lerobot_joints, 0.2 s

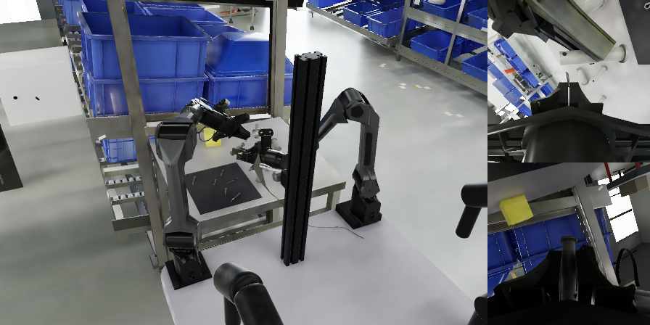R joints 69 97 -37 51 -56 -4, 274 26 126, 86 47 -19, -39 85 36, 13. L joints -27 100 -78 -53 54 27, 317 -16 157, 8 -79 -61, 49 56 -67, 1. Camera -811 448 870, 77 -31 -56, -38 -93 0
{"right_j1.pos": 69.3, "right_j2.pos": 96.7, "right_j3.pos": -36.9, "right_j4.pos": 50.6, "right_j5.pos": -55.9, "right_j6.pos": -4.5, "right_grip.pos": 16, "left_j1.pos": -27.0, "left_j2.pos": 99.9, "left_j3.pos": -77.8, "left_j4.pos": -53.3, "left_j5.pos": 53.7, "left_j6.pos": 26.8, "left_grip.pos": 2}

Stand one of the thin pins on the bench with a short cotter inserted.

{"right_j1.pos": 68.7, "right_j2.pos": 96.7, "right_j3.pos": -36.8, "right_j4.pos": 50.4, "right_j5.pos": -55.6, "right_j6.pos": -4.1, "right_grip.pos": 9, "left_j1.pos": -26.8, "left_j2.pos": 99.8, "left_j3.pos": -78.4, "left_j4.pos": -52.1, "left_j5.pos": 55.5, "left_j6.pos": 25.8, "left_grip.pos": 0}
